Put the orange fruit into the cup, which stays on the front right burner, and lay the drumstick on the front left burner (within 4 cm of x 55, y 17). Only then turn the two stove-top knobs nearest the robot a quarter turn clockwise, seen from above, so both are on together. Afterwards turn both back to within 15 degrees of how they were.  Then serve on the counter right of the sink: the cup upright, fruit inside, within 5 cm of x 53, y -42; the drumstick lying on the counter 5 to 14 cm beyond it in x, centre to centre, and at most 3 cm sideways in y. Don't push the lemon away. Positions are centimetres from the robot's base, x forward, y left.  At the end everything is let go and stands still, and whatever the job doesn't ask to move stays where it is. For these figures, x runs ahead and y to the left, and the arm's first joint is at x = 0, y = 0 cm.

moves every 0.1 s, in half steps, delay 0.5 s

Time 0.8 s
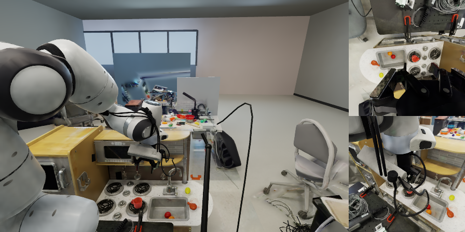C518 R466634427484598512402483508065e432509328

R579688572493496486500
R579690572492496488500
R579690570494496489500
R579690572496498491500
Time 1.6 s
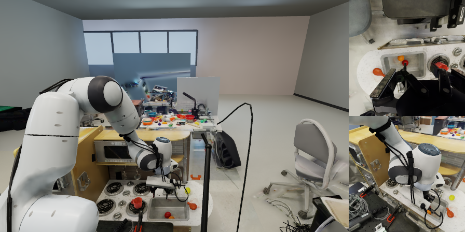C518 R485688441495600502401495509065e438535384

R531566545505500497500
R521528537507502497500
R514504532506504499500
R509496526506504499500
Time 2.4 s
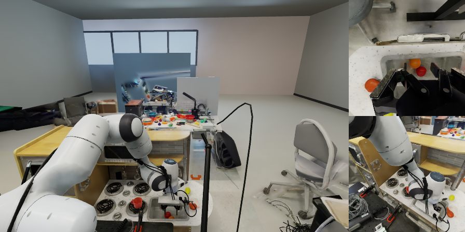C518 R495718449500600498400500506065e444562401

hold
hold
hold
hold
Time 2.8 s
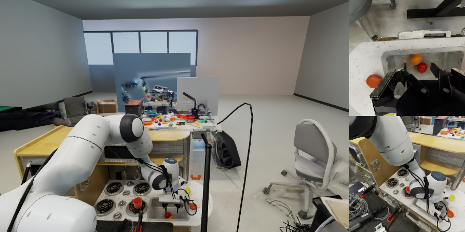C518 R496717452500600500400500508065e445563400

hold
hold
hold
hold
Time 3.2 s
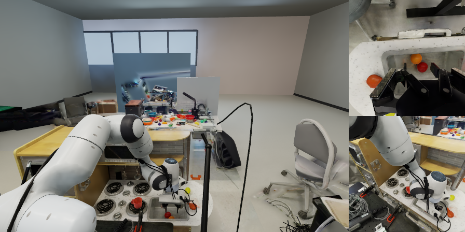C518 R496718452500600501400500508065e445563401

R499530504
R498562510
R498588510
R502604509
R505594507
R509578508
R508548510
R508522512
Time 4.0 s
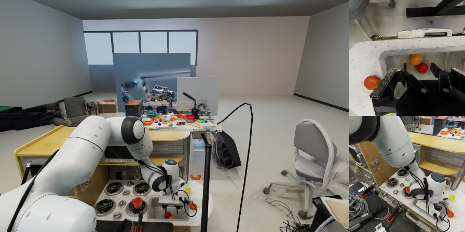C518 R496723452500600500400500507065e446568402

R506504511
R504496509
R501496504
hold
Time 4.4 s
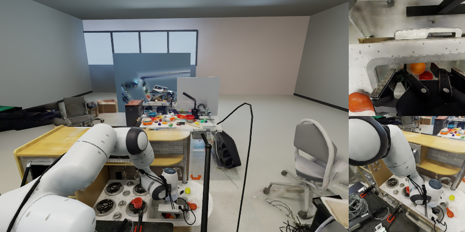C518 R496736452501600500400501507065e448578403

R497500495
R497500495
R497500495
R497498495
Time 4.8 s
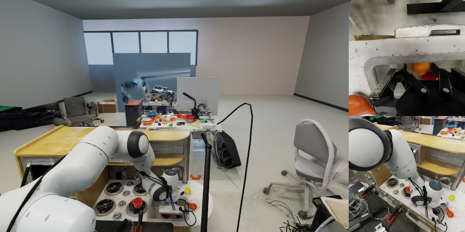C518 R497736454501600501400501508065e448580404

R497498495
R497498495
R497498495
R497498495
R497498495498500502460
R499498496498500502460
R498498498498500502460
R502498498498500500460
R502496498498500500460
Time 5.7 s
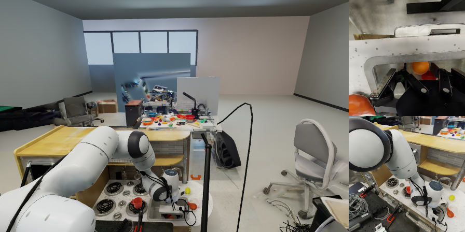C518 R496736454500600501400500508064e449580403

R502498498498500500461
R502498498498500500461
R502498498498498500461
hold
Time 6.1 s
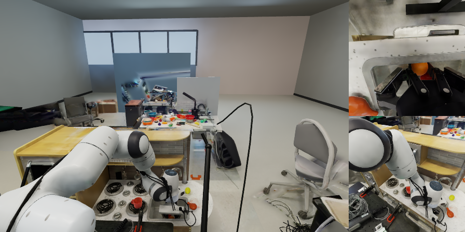C518 R496737453500600500400500508039e449580403

hold
hold
hold
R498464502
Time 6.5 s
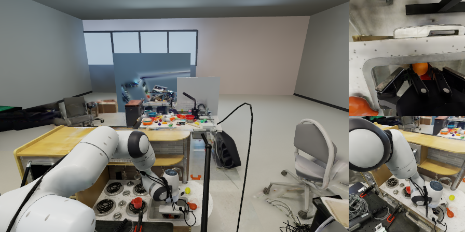C518 R496737453499600500400499508039e449580403

R493430503
R460386504500498500490
R426352501500494500490
R379348501500490500490
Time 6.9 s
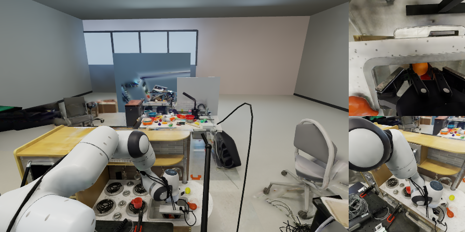C518 R496736453500600500400500507039e448578403

R346356496500488502490
R327372496498486502490
R327382498498486502490
R335388508498486500490
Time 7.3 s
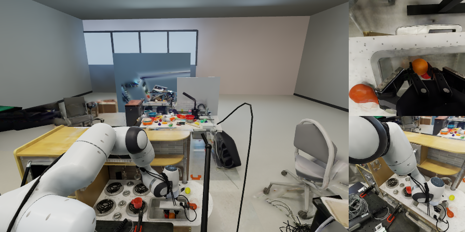C518 R495726456501600500400501506039e444571403

R343390516500486500490
R363436520500488500490
R381484522500488500490
R428532509500492498490
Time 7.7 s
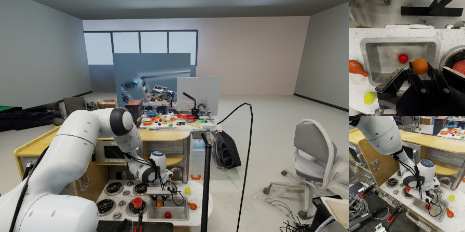C518 R471707460500600500400500499039e431554399

R469564502
R498560502
R509546508
R508528518
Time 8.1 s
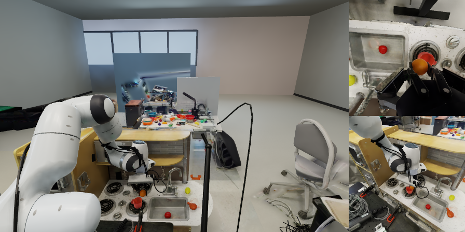C518 R446695465499600500400499492039e418545395

R503516523506500501490
R501512525508500502490
R499512522506500501490
R498512518
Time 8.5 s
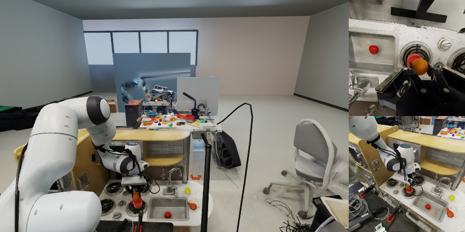C518 R443701462500600497400500490039e415546395

R499512512
R501510506
R500504502
hold
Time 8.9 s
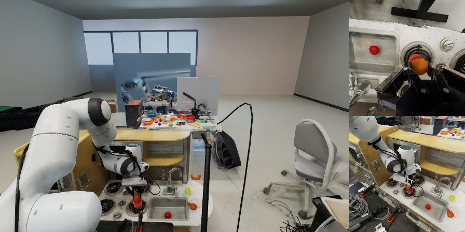C518 R444701464500600498400500491039e416547396

hold
R498496500
R498496498
R498496498
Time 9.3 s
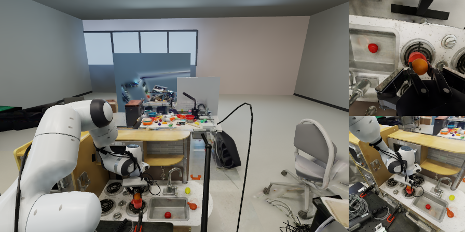C518 R444703465500600499400500491039e417549397

R498496498
R498496498
R498496498
R498496498
R498504498
R499512496
R499520496
R499528494
R503528495
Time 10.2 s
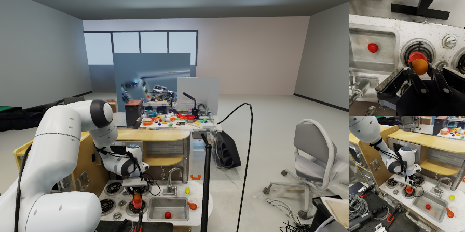C518 R444703465500600500400500491039e417549397

R505524497
R506516501
R503512503
R503510505
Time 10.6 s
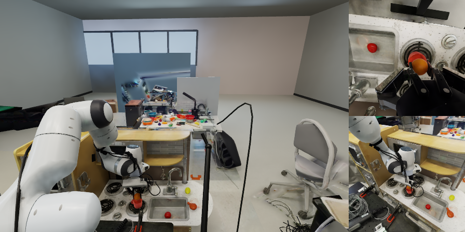C518 R443704465500600499400500491039e417550398

R503508505
R503508505
R502506502
hold
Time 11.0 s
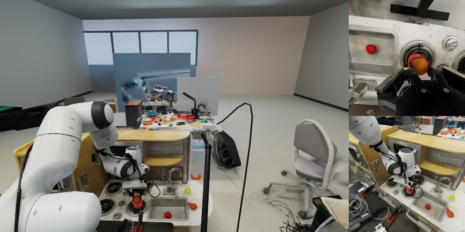C518 R443706464500600499400500491039e417551398

hold
hold
hold
hold
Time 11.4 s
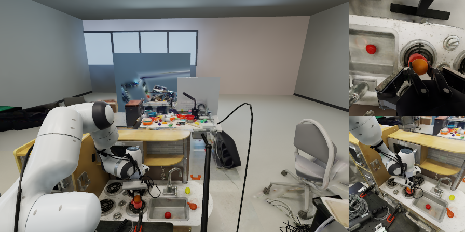C518 R444707465500600499400500491039e417551399

R500498500500500500516
R500498500500500500516
R500498500500500500516
R500498498500500500510
hold
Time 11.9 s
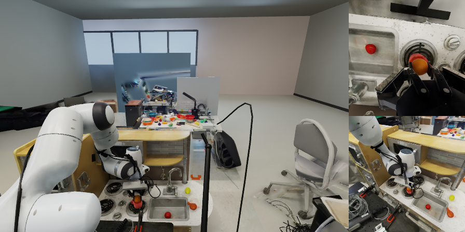C518 R444707465500600500400500491039e417552399

hold
hold
hold
hold
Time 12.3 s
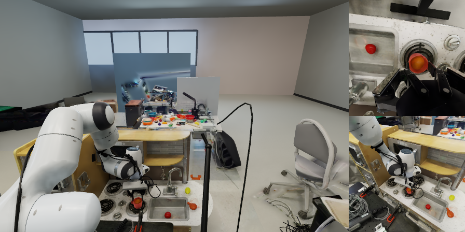C518 R444707465500600500400500491055e417552399

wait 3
R523478499500496500500
R546458497500492500500
R601458497500484500515
R645462492500478500515
R677476486498474502513
R689490485496472501500
R686498491495470503500
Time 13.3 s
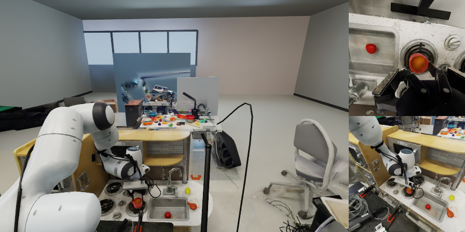C518 R445706465500600500401500489054e420551398

R676506499495468503500
R671516506495466503500
R670524510495466503500
R673528512496466501500
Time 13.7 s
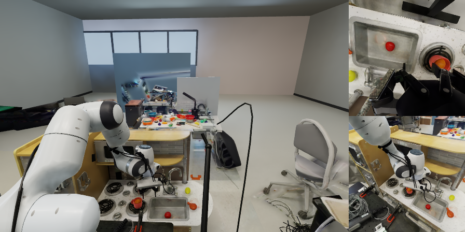C518 R470702464502600502402502478069e431550397

R677530513498468502500
R661530514498470502500
R644528514496474501500
R590526517496482501500
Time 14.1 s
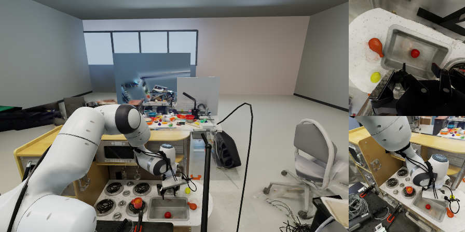C518 R502700462501600501408501462069e449555395

R545522520496488501500
R508520520496492501500
R494514519496494501500
R493510513496496501500
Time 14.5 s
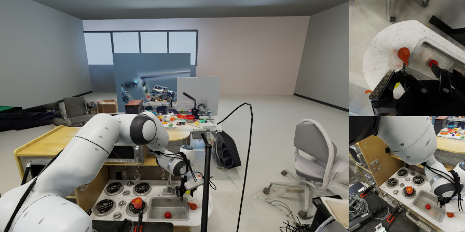C518 R525702461500600502413501451069e460561394

R497508505494496501500
R500508502
R500506502
R502504500
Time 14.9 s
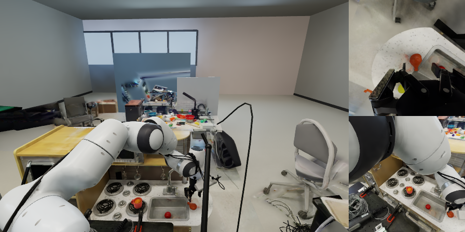C518 R530704463500600502415501447069e465567393

hold
hold
hold
hold
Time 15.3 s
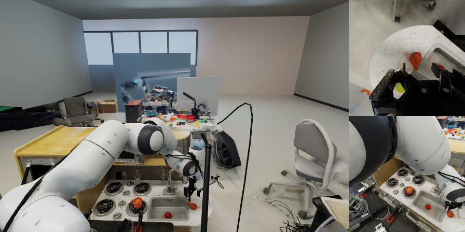C518 R530705463499600500416499445069e465569393

hold
hold
hold
hold
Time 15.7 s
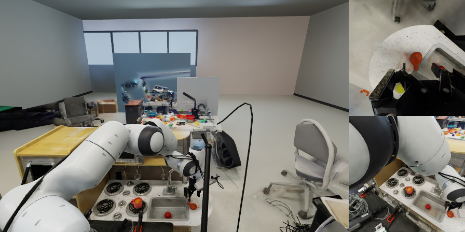C518 R530705463499600500416499446069e465569393

hold
hold
R498528500500492500500
R498558500502482500500
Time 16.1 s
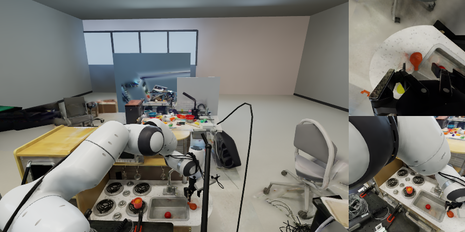C518 R530705463499600500416499446069e465570394

R498582500502482500500
R501598506504484499500
R507588514506488499500
R510574519508492500500
R512546521508492500500
R514524521508494500500
R512510519508494500500
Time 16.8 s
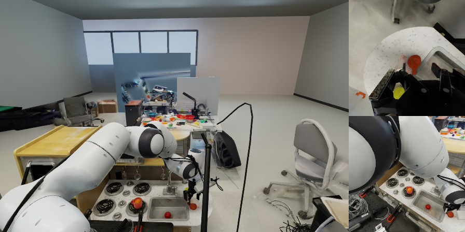C518 R529714461500600497419498442069e466575395

R511504517508494502500
R509504514508496502500
R508506512508496502500
R506506509508496502500
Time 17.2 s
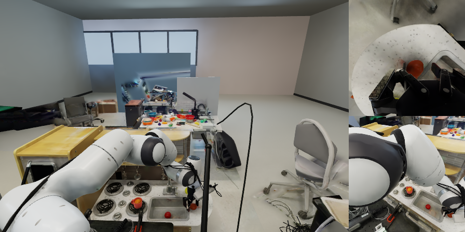C518 R529721461500600496419498441069e466581395

R503506507506496501500
R501504504
R497502503
R497500503
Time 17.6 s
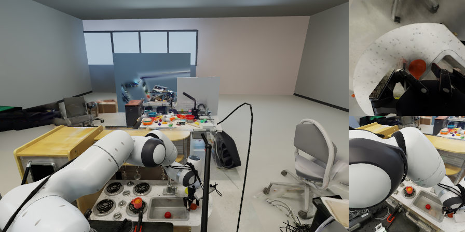C518 R530721462500600498420499440069e467583395

hold
hold
hold
hold
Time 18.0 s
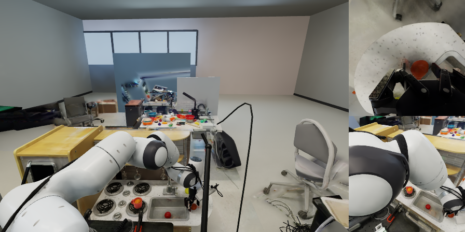C518 R531722463499600501421500439069e468583394

R498500498498500500460
R498500498498500500460
R500500498498500500460
R500500498498500500460
R500500498498502500460
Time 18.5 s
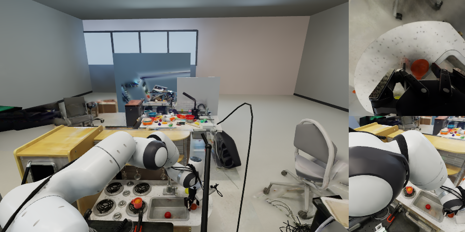C518 R530722463499600501421500439068e468583394

R499500496498502500460
R499500496498502500460
R499500496498502500460
R499500496
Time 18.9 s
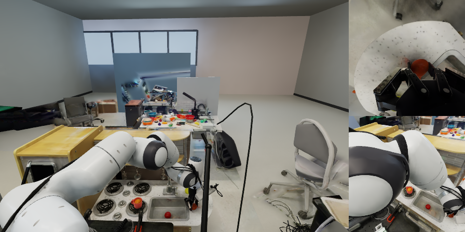C518 R530722464499600501421500439044e468583394

R499500496
R499500496
hold
R480478498502500502490
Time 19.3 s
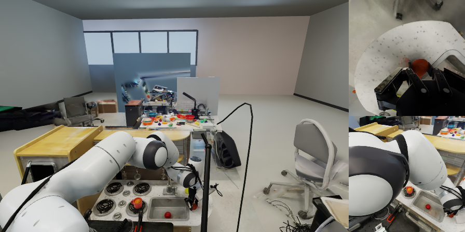C518 R530722464500600501421500439043e468583394

R462454498502496502490
R410440499505490505490
R363426499509484508490
R324424499512480511490
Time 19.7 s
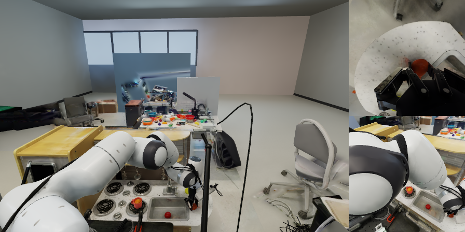C518 R530722464500600500421500439043e468583395

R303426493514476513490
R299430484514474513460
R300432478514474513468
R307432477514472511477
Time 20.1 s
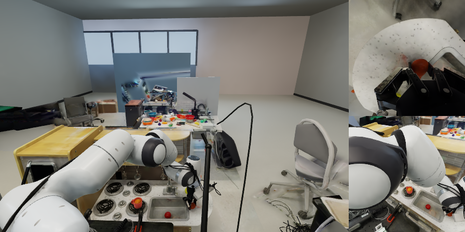C518 R524719465499600501422500437043e465578395

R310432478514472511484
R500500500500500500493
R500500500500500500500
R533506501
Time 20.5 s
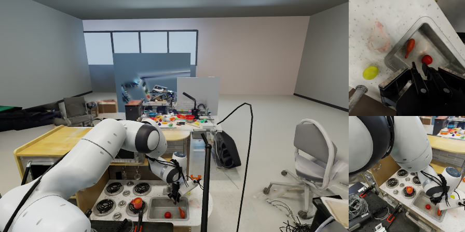C518 R496713467493600506429499430016e459564395

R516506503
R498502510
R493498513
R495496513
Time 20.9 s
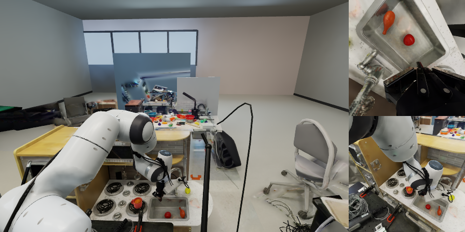C518 R481710466490599507433498426000e455557394

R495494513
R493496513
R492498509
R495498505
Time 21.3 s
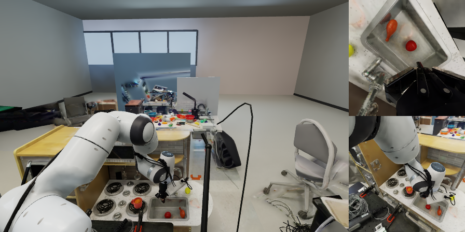C518 R483711465490599506432498426000e455558395

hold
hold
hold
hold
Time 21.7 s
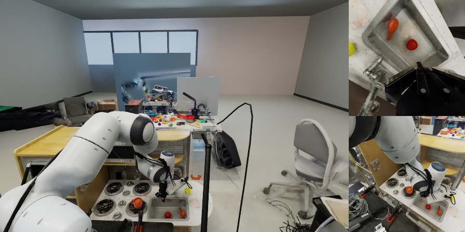C518 R482710467490599507432498426000e455558395

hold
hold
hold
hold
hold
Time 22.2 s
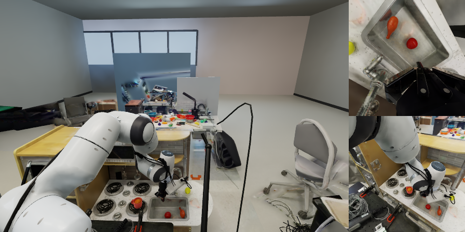C518 R482710467489599507432498427000e456558395

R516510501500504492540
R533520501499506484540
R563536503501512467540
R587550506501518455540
